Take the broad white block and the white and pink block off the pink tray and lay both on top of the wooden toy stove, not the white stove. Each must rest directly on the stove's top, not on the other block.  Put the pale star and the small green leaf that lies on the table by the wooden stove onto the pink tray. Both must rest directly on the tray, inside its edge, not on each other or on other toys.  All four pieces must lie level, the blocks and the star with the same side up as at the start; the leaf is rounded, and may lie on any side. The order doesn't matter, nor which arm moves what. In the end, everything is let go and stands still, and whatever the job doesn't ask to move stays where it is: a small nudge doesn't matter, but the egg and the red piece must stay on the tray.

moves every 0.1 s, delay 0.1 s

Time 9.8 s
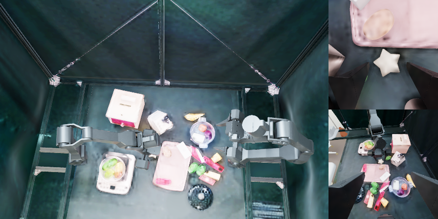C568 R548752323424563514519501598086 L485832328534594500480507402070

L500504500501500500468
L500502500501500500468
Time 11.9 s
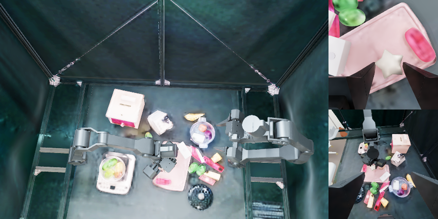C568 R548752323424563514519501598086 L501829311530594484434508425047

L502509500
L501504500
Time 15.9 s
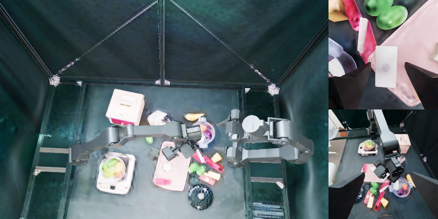C568 R548752323424563514519501598086 L523829329521596484417508445064

L501504499500501500462
L501502500500500500462
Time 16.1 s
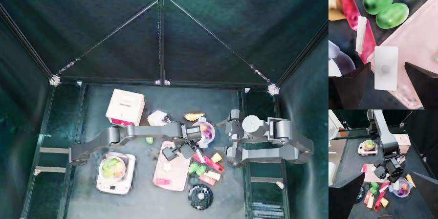C568 R548752323424563514519501598086 L523831329521597484417508445057

L500500500500500499475
L500501500500500500490
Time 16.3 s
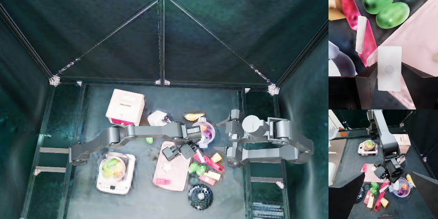C568 R548752323424563514519501598086 L523831329521596484417509445036

L500501500500500500490
L500501500500500500490
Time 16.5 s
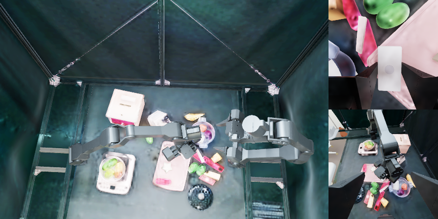C568 R548752323424563514519501598086 L523831329521596484417509445036

hold
hold
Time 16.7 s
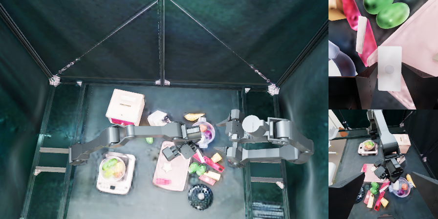C568 R548752323424563514519501598086 L523831329521596484417509445036

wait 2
L498492501
L496484501
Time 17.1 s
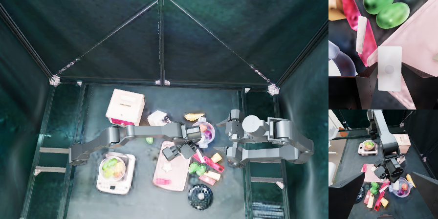C568 R548752323424563514519501598086 L523831329521596484417509445036

L487467502500498500490
L479455503500495499490
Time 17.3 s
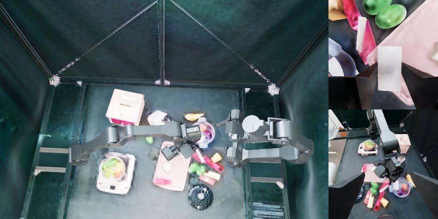C568 R548752323424563514519501598086 L522827329520597484417508444036

L462454504500490499490
L450459505499486500490
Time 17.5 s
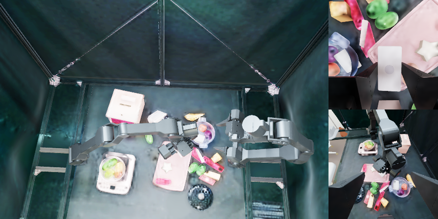C568 R548752323424563514519501598086 L517818329521596485420508441036

L442468513499482501490
L441474520500479500490
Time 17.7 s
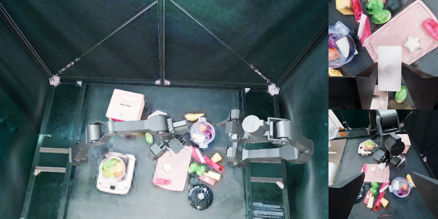C568 R548752323424563514519501598086 L503808332523596487429508430036

L443482531500477500490
L446485538500477500490
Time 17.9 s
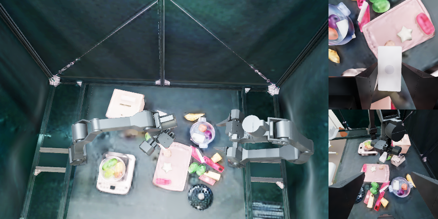C568 R548752323424563514519501598086 L495805336524597490438508422036

L449488543500477500490
L450491545501478500490
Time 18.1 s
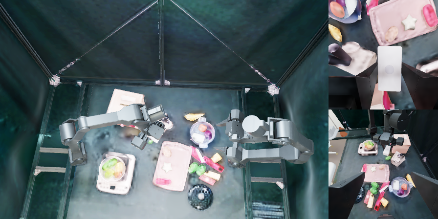C568 R548752323424563514519501598086 L484802344525597494451508413036

L450495547500480500490
L450497548500483500490
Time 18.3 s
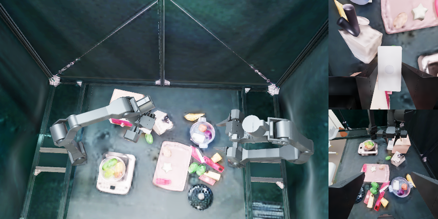C568 R548752323424563514519501598086 L474801354526597499465508407036

L457503541501488500490
L464507535501492499490
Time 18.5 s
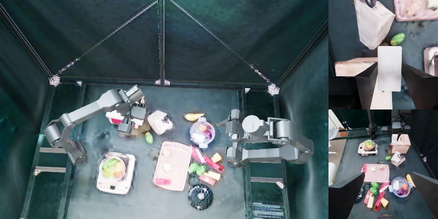C568 R548752323424563514519501598086 L464801363525597501476508403036

L477511522500497499490
L486513513
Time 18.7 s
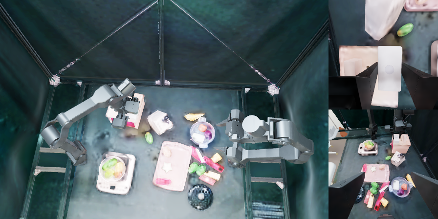C568 R548752323424563514519501598086 L458803369526597503480508402036

L495511505
L498508503
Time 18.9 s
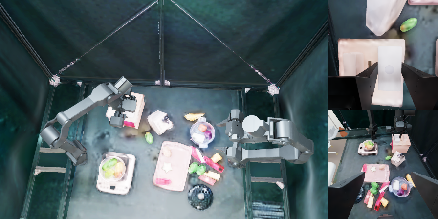C568 R548752323424563514519501598086 L456805371526597502481508402036

L500503501
hold
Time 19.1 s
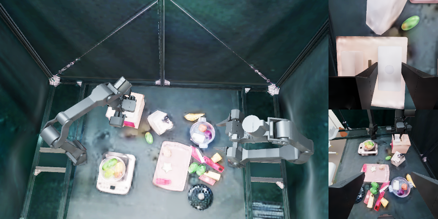C568 R548752323424563514519501598086 L455806372526597503481508402036

hold
hold
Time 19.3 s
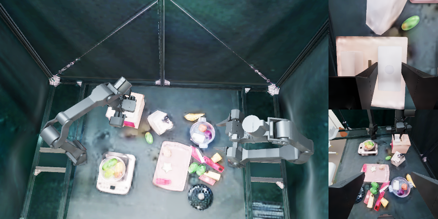C568 R548752323424563514519501598086 L455806372526596503481508402036

L500500500501500500519
L500500499501500500518
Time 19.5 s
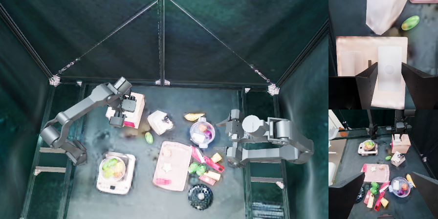C568 R548752323424563514519501598086 L455806371526596503481508402040

L500499500500500500513
hold
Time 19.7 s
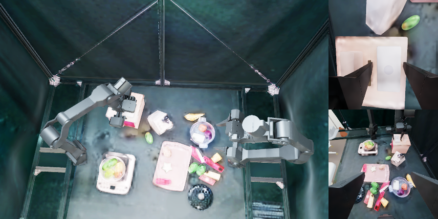C568 R548752323424563514519501598086 L455807371526597503480508402055

L500490498500498500500
L499484496500497500500
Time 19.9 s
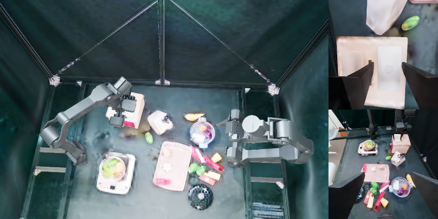C568 R548752323424563514519501598086 L455806371526596503481508402052

L506478487500488498500
L512478479499480496500
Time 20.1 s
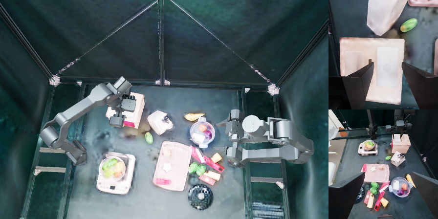C568 R548752323424563514519501598086 L456802370526596504484508402052

L519486473498470494500
L521494472498465494500
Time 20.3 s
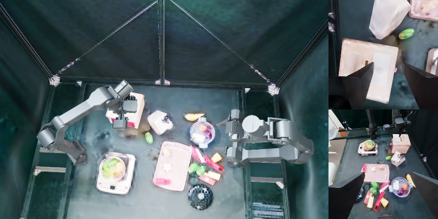C568 R548752323424563514519501598086 L459798365528596508500508400052

L521502473498464494500
L519505476498463494500
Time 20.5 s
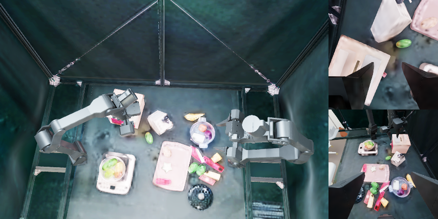C568 R548752323424563514519501598086 L463798360529595514525507403052

L518510478498463494500
L517513479498462494500
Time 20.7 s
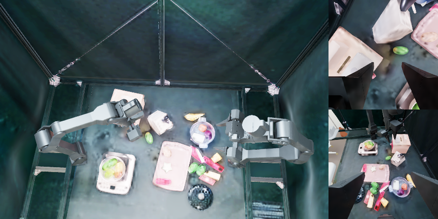C568 R548752323424563514519501598086 L467799355528594521549505413052

L517517481498463494505
L516519482498463494505
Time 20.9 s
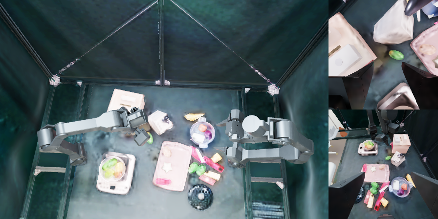C568 R548752323424563514519501598086 L471803350524593529574502433054

L516522483498463494500
L516524483498464494500
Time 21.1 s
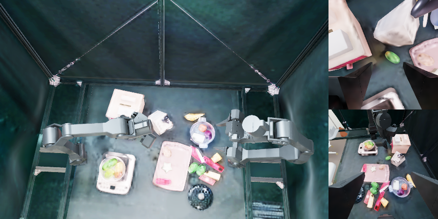C568 R548752323424563514519501598086 L473806348521592533586499448057

L515529488498467494500
L512532494498471495500
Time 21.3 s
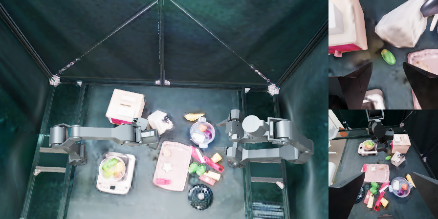C568 R548752323424563514519501598086 L476812344516592537596495471057

L507528500499480497500
L504522503500488498500
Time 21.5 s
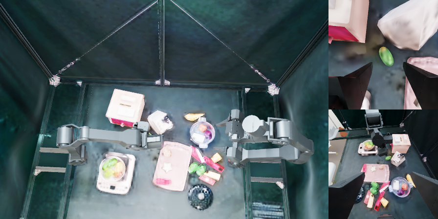C568 R548752323424563514519501598086 L478819343511591539599491492057

L502511503500495499500
L500504502
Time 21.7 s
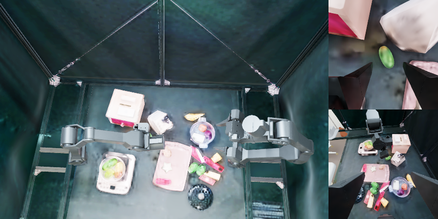C568 R548752323424563514519501598086 L478822344510591540599491496057

hold
hold
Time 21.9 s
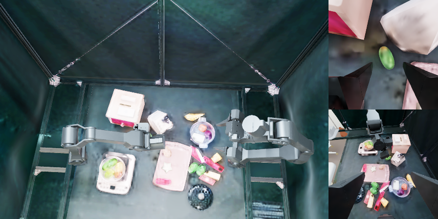C568 R548752323424563514519501598086 L478822344510591540600491496057

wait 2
L501505501
L502511503
L502519507
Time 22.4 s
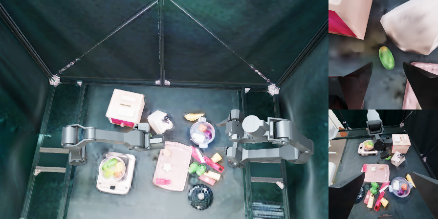C568 R548752323424563514519501598086 L478823345510591540599491497057

L502524508
L502521506
